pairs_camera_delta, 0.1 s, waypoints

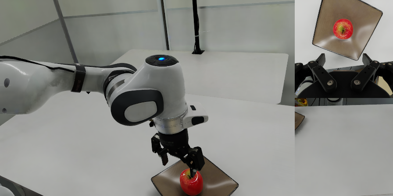R 91 206 720, 18 83 53, 79 20 -58, 89. Camera 744, -18 -83 -52

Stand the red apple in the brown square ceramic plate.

done
